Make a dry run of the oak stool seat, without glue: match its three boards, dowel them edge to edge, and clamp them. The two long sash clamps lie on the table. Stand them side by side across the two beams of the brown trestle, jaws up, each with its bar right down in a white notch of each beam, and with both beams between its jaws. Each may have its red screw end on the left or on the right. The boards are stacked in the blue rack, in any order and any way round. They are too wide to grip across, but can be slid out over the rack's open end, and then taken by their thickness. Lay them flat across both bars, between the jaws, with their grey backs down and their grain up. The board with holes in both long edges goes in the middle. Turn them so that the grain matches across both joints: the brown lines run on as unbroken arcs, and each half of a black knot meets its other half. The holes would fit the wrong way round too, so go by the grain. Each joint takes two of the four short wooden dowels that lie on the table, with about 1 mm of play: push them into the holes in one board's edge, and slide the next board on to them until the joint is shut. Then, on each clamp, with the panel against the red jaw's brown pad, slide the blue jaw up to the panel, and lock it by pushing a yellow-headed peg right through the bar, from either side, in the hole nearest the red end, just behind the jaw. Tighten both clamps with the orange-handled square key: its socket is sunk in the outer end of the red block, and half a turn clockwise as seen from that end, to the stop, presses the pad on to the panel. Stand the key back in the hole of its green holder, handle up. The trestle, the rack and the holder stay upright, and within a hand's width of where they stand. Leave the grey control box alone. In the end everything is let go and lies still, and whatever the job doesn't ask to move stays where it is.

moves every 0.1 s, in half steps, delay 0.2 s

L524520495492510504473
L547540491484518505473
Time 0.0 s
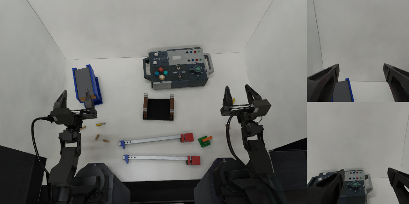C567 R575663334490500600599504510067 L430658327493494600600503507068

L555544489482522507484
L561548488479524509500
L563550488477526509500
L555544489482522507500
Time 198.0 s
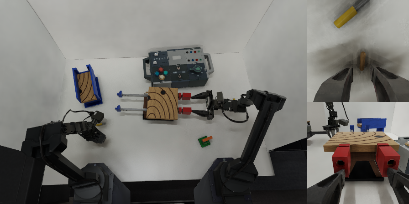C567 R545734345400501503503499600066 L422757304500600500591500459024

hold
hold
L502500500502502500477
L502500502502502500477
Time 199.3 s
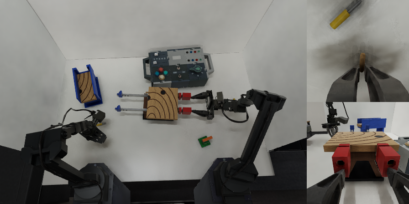C567 R545734345400501503503499600066 L425752304500600500589500454006

L561454546504542500495
L540470534504528500495
L542470537504528500495
L550464541504532500495
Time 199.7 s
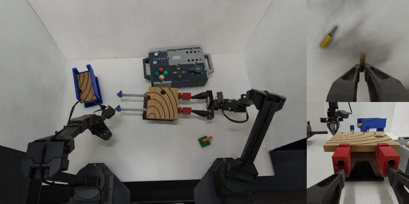C567 R545734345400501503503499600066 L436743309501600499576499434006

L542470535504526500495
L546468537504528500495
L552462543504534500495
L542468535504526500495
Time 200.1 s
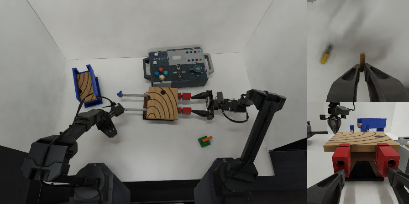C567 R545734345400501503503499600066 L442740312500600499565499424006

L546468535502528500495
L554462541502534500495
L542470535504528500495
L548468537504528498495
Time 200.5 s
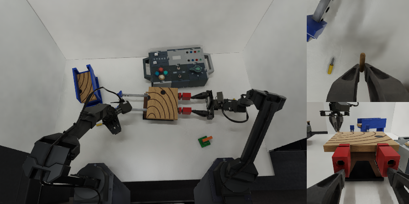C567 R545734345400501503503499600066 L451734318500600499548499412006

L554462541504534498495
L544470535502526498495
L550466535504526498495
L558462539502532500495
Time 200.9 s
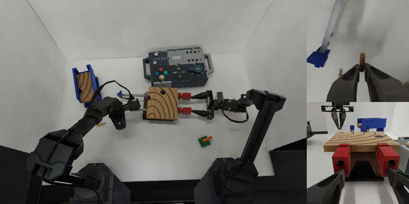C567 R545734345400501503503499600066 L457731322500600499533499406006

L546468533504526500495
L550466533504528498495
L556462541504534498495
L564468540504534498495
